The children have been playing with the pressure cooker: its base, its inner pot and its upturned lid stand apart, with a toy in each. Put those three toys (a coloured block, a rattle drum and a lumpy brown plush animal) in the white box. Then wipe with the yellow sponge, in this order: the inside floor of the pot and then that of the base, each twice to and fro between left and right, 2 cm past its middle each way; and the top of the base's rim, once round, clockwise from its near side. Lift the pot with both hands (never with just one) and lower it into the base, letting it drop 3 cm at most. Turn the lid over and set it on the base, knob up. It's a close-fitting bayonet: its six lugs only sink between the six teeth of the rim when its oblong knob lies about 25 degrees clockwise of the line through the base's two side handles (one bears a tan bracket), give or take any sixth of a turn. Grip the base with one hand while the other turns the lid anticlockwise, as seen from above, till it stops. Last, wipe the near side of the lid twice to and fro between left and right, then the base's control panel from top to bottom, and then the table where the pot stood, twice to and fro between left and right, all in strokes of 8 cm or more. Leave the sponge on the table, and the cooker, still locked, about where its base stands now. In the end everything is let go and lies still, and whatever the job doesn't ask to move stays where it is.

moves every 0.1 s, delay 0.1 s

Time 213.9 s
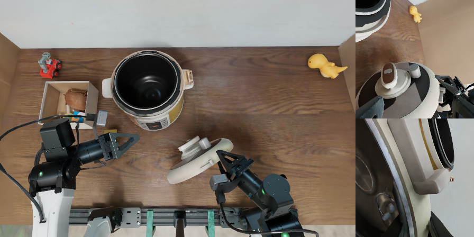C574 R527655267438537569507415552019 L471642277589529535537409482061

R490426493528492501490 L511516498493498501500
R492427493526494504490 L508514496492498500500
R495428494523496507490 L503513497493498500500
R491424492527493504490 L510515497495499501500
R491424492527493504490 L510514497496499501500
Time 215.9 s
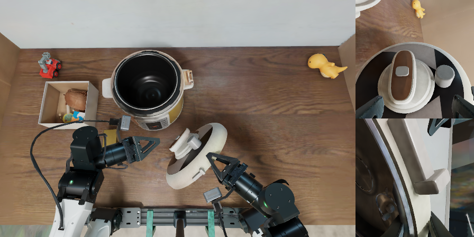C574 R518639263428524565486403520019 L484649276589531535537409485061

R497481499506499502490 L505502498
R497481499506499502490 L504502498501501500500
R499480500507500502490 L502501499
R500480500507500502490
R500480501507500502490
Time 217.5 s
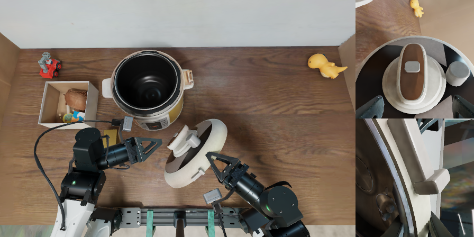C574 R517635263427519565487402514019 L485650275589530534537409483061

L505507500498500499500
L509513501496499499500
L515517501494499499500
L519518502494499499500
L520517504494499498500
L519517506494499499500
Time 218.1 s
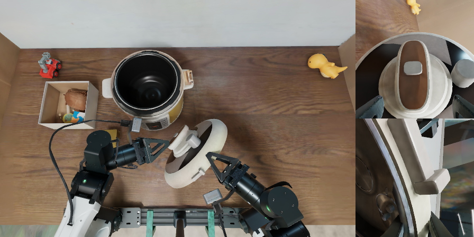C574 R517635263427519565487402514019 L491653275591527532535409478061

L517508511495498499500
L515500514496497499500
L511496514498497499500
L510493515499497499500
L509491515
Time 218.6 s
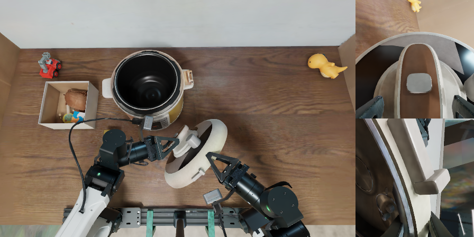C574 R517635263427519565487402514019 L498657277591527531534408480061

L509490514
L507491512
L506493509499499498500
L505495508
L505498506
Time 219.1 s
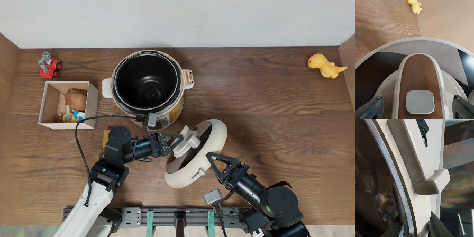C574 R517635263427519565487402514019 L501657280591527531534408481061

L505500505498499500500
L503501504497499500500
L501500504497499500500
L500499504498499500460
L501499504498499500460
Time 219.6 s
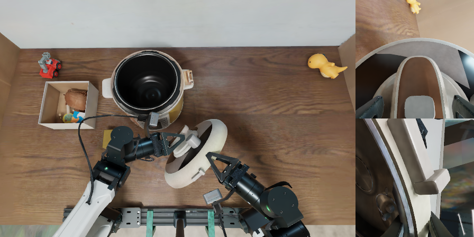C574 R517635263427519565487402514019 L502658280591527531534408480052

L500499504497499500460
L500499504497499500460
L500499504498499500460
L500498504
L500498504
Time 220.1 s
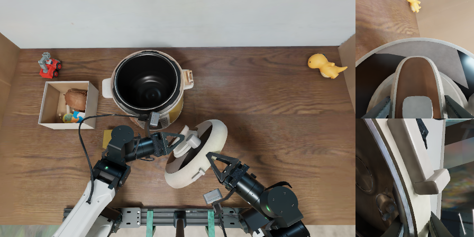C574 R517635263427520565487402515019 L502658280591527530534408481044

L499498503
L499498502
L500498502
L500498501
L500498501
L500498501
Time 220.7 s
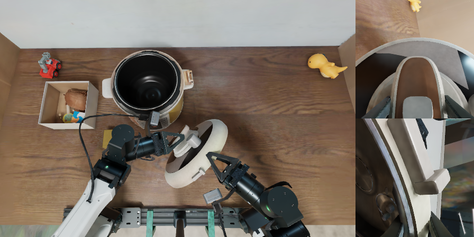C574 R517635263427520566487402514019 L503658281591527530534408482043

L499498501
L499499501
L500499501
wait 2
R499500499500499500540
R499500499500499500540
R499504499498499499540
R499517501494500497534 L499498502
R499521504492500497526 L498496502503499500490
R499523505491501497509 L499494501503500499490
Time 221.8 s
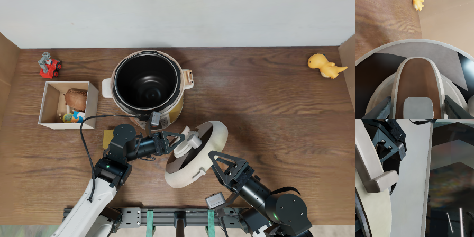C574 R517628261426511566490401506087 L503659281591529529535407485043

R502519491493497497500 L499492500503500498490
R506512477496493498500 L499492499502500498490
R518508474497495498500 L501491497502502497490
R527506476497499498500 L503489494502504496490
R525512483495500497500 L504488492502506496490
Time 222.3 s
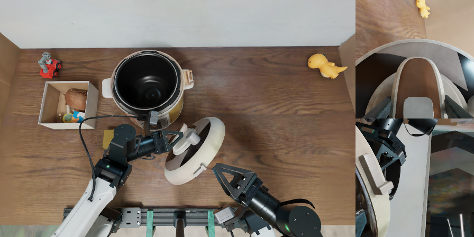C574 R522627253423512563490401506092 L501661283588532535538409486043

R515516493496498497500 L505478491505507497490
R507517500496495498500 L506470492509508499490
R508523507495496499500 L506458494513508501490
R512527513493499500500 L508444499517508500490
R514532519490500502493 L510430502521509500490
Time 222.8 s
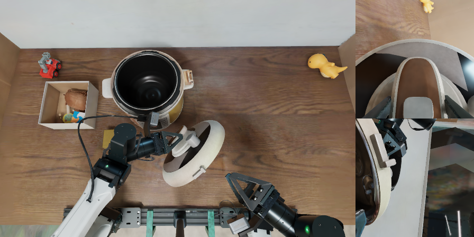C574 R529626249424512564488401504092 L501661282588535532541410485043

R516537523488500503493 L511426502521509501490
R516540526488501504494 L510427500521510502490
R517540527488502504500 L509428499521510503490
R513535522489502503500 L508443498518508502490
R513536524488503504500 L508447500518508503490
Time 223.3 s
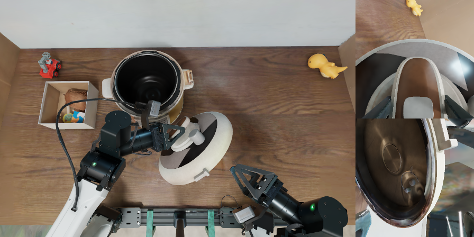C574 R533630254423512563489401505083 L502641284588535532545417467043

R513538528488503505500 L507450501517509505490
R515544535486505505494 L505449506518508507490
R516547538483507506494 L502445510521508507490
R514549540483507505495 L500449511522508508490
R512549540484507505500 L498455512522508508490
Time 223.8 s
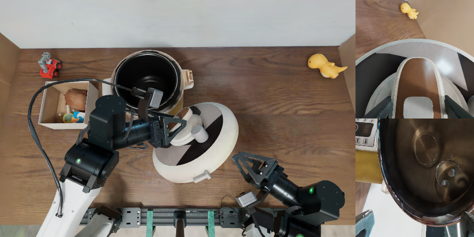C574 R536633263422510562489401502077 L502626286586540531550428452043

R510551541484506505495 L494467517521507509490
R509552541484507505500 L492475520520507510490
R507553541484507505495 L489483523520507511490
R506554541484507505500 L488486525520507512490
R504554541484507505500 L486490526519507512490
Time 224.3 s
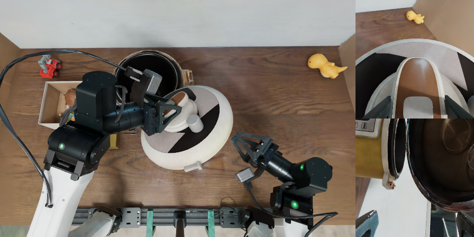C574 R537639277421508561491400501069 L498618294582546535557446438043

R502554540485507504500 L485492527519508512490
R501548541486507504494 L483496529518508511490
R500541542489507503494 L482499531517508511490
R502535532489507503500 L489497521513508508490
R501533532489507503500 L489499520513508508490
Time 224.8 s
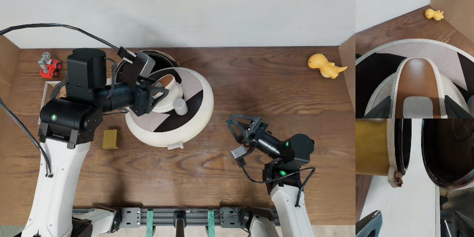C574 R536648292420507559493400503063 L489622307575553540562466429043

R499531534491507502500 L488499521513508508490
R499532530490507502500 L491496516512508505490
R498535530490507502500 L488499520511507506490
R496534533492507502500 L487502522511508507490
R498533529490507502500 L491498517510508505490
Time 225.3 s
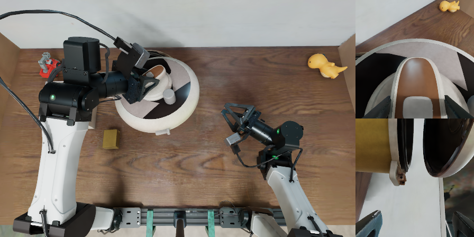C574 R533651302419505559495400502063 L483627317570558543563479425043

R497536530489507502500 L489502518510507506490
R494533532491507502500 L487503519510507506490
R490535536491507502500 L488502520511507505490
R491537533490507502500 L488501519510507505490
R495532525491507501500 L494497512509506503490
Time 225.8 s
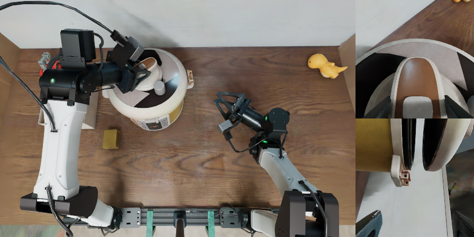C574 R529655313418504558496400501063 L475633327565561545563490423043

R496531521491508501500 L498492507508506502490
R495529519491507501500 L502489503507507501490
R494530518491507501500 L503489502507507500490
R496530516491507501500 L502491502506506500490
R500529512491507501500 L502490500505506499490
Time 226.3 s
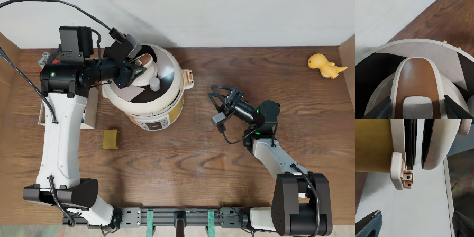C574 R525657319418503558497400501063 L472636331563562547562496422043

R500527511491507500500 L505489499505505499490
R498526510492506500500 L507488498505505498490
R496525510493505500500 L508486497505505498490
R496527510493505499500 L509486496504506498490
R497527510493505499500 L509487495503506498490
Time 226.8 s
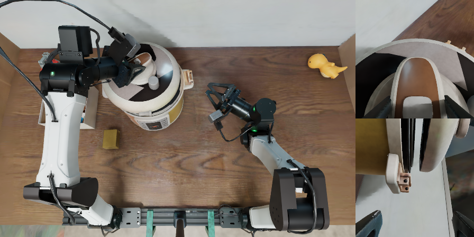C574 R522657321418501557498400499063 L471636333562562548562498422043

R500527509493505499500 L509487495504506498490
R502528508492506499500 L509487495504506498490
R503529507492506499500 L509487495504506498490
R503528506492506499500 L509486495504506498490
R503528506492506499500 L509487495504505498490
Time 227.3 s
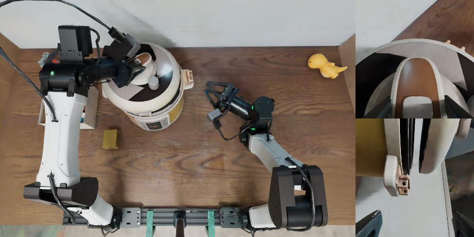C574 R521656322417501556498400499063 L471635333563562547561498421043

R503528506492506499500 L508490496503504498490
R503525505493506499500 L506495497501503499490
R502519502494505499500 L503496498
R502515499495503500500 L502497499
R501511498497501500500
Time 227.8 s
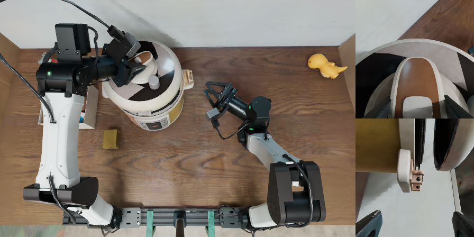C574 R522661324420504560497400503063 L473632332565559547559500419043

R501507499 L501503500
R500502499 L501503500
L501502500
L501502500
L500502501
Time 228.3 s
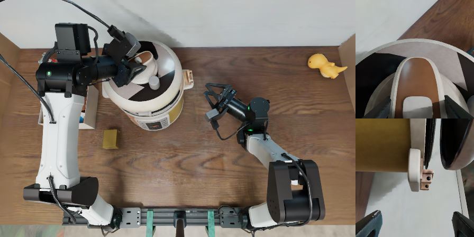C574 R522663324420506560497400506063 L473632331566559547558499419043

hold
hold
hold
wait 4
R495500506499501500500 L500505499499499498490
R490499513 L501511498497498497490
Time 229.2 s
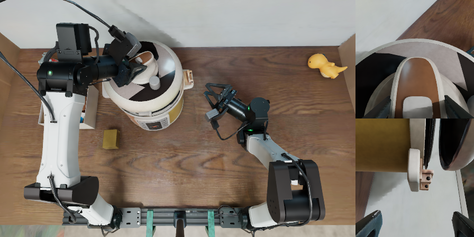C574 R522663324420505560497400505063 L473632332566559546558499419043

R481499519 L502516496496499496490
R475495525 L502518490494499496490
R475492524 L502512489497500496490
R477492523 L503504488500500496490
R483491519 L501498488502500497490
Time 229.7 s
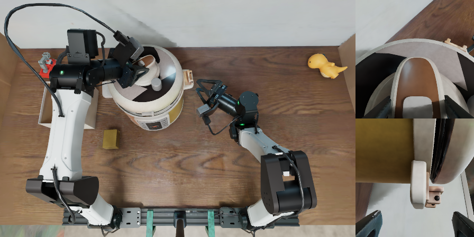C574 R514665328419507559497400507063 L473642335566560545559495419043

R486491516 L499494487503500500490
R492491512 L498494487
R495492510 L498494488
R497493509 L498494489
R497493508 L498494489
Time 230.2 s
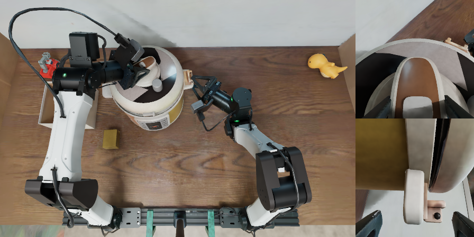C574 R510664331420507560497400507063 L474643334567559546559495419043

R497493507502500501460 L498494489
R497493507501500501460 L498494491
R498494505501500501460 L499493494
R498497504500500500470 L499494497
R498498503500500500471 L499495497
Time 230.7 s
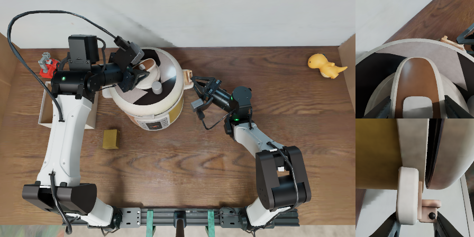C574 R510663332420506560497400505030 L474643332567559546559496419043

R498498503500500500471 L500496498
R498498504 L500504499500499500490
R498498504 L500512500498498500490
R498497504 L499517502497497501490
R498497504 L499517503498496501490
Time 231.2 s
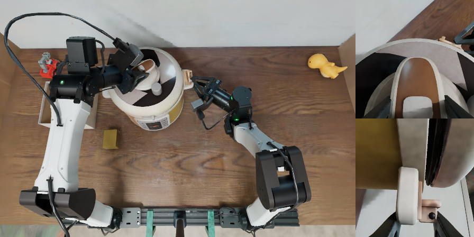C574 R510663332420506560497400505030 L473642331566558547559499419043

R498497503 L500517503497495501490
R498497503 L501519503496494501490
R498497504 L501518503495494501490
R498497504 L499518503495493501490
R498498503 L498518504495491501490
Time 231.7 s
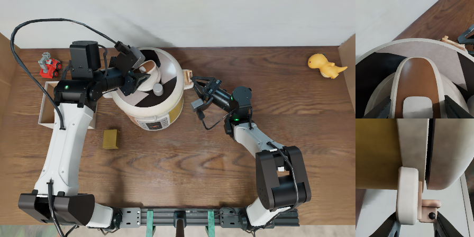C574 R510663332420506560497400505030 L474644331565557550561500421043

R498497504 L498518504495489502490
R498498504 L499518505495489502490
R498498504 L498517505495490501490
R498497504 L497516505495492500490
R498498504 L497516504495494500490
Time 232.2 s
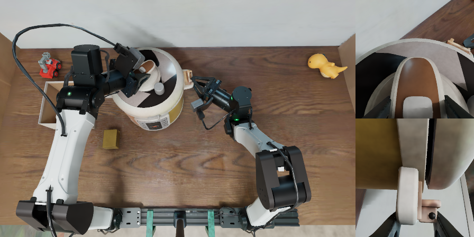C574 R510663332420506560497400505030 L474644331561556556568500426043

R498498504 L498516504495495500490
R498498503 L498516505495496501490
R498497504 L498517505495496501490
R498498503 L498516505495496501490
R498498504 L498517505495496501490
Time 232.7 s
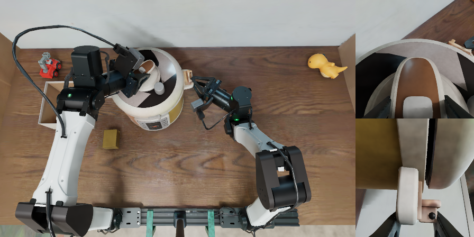C574 R510663332420506560497400505030 L473643331561555557569500427043

R498498503 L498516504495497501490
R498498504 L498516504496497501490
R498498504 L498515504496498501490
R498498503 L498515503496498501490
R498498504 L498514502496499502490
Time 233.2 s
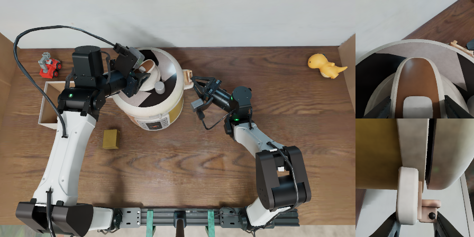C574 R510663332420506560497400505030 L474644331560555558570499429043

R498498504 L498514502496499502490
R498498504 L498513502497499502490
R498497503 L498513502497499502490
R498497503 L498513502497499502490
R498498504 L498513502497499501490
R498497503 L498513502497499501490
R498498503 L498512502497499501490
R498497504 L498512502497499501490
R498498503 L498512502497499501490
R498497504 L499512502497499501490
R498498504 L499511501497499501490
R498497504 L498509500
R498498503 L498509499
R498498504 L498509499
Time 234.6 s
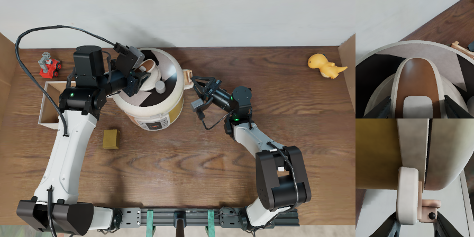C574 R510663332420506560497400505030 L474644332560555558571497430043

R498498504 L499509499
R498497503 L499508499
R498497503 L498508499
R498498503 L498508499
R498498504 L499508500
R498497504 L499508500
R498497504 L499507500
R498497504 L499508500
R498497503 L499507500
R498497503 L499507500
R498497504 L499508500
R498497504 L499507500
R498497504 L497499498500496501490
R498497504 L495491497500491500490
R498497503 L496491497500486500490
R498497503 L496491497500483500490
R498498503 L495490497500482500490
R498497503 L495490497500481499490
R498498503 L495490497500481499490
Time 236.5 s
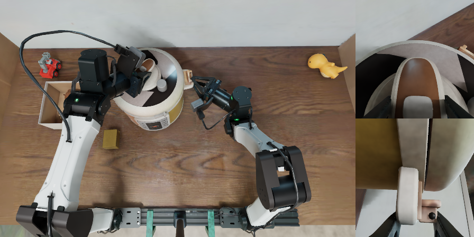C574 R510663332420506560497400506030 L474644332552556565579498439043

R498497503 L495490497500481499490
R498498503 L494490497500480498490
R498497503 L495489497501480497490
R498497503 L495489497501481497490
R498498503 L495489497501481497490
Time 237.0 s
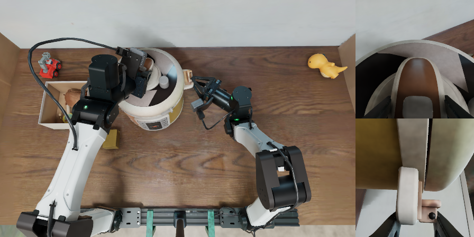C574 R510663332420506560497400506030 L473644333537556574590499456043

R498497503 L496489496501483496490
R498498503 L497489496501484496490
R498497503 L498492496500488497490
R498498503 L500495496499490497490
R498498503 L500496497499491497490
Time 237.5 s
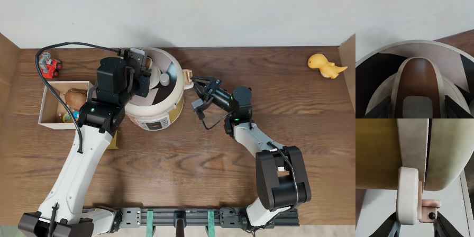C574 R510663332420506560497400506030 L473644333528556578594500467043

R498498503 L501499498499491497490
R498497503 L501502498498491498490
R498498503 L501503498498491498490
R498498503 L501502498498491498490
R498497503 L501503498498492498490
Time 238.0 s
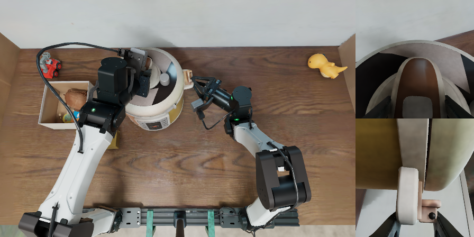C574 R510663332420506560497400506030 L473644333527556578595500468043

R498498503 L501502498498492498490
R498498503 L501502498498492498490
R498498503 L501502498498492498490
R498497503 L501502498498492498490
R498497503 L501502498498492498490
R498498503 L501502498498492497490
R498497503 L501502498498492497490
R498497503 L501502498498492497490
R498498503 L501502498498492498490
R498498503 L501503498498492498490
R498498503 L501502498498492497490
R498498503 L501501498499495498490
R498498503 L501501499499498499490
R498498503 L501501498499498499519
R498498503 L501501498499498499519
R498497503 L501501498499498499517
R498497503 L503496499
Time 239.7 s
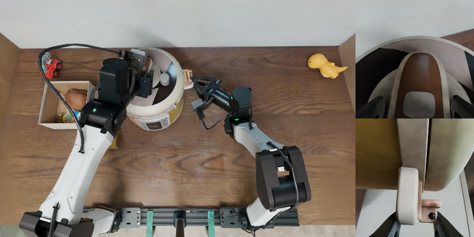C574 R510663332420506560497400506030 L472646333524558578595500470060

R498497503500501500517 L503495499
R498497503500501500517 L502495499
R498497503500501500514 L501480496502501499500
R500497502 L500466493504501498500
R501498501 L500461494506501498500
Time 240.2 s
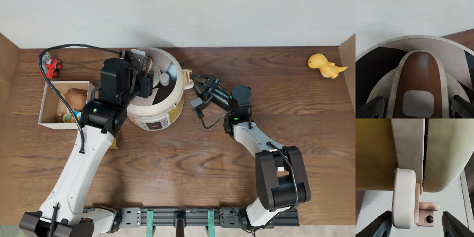C574 R509663333420506560497400506045 L472646332524559577596500471061

R508497490501499500500 L497454485506501496500
R516495480502497500500 L493446475507501495500
R515495479501497500500 L494445479508500494500
R518491477503497500500 L491452476509500493500
R521488476504498500500 L487467470507500493500
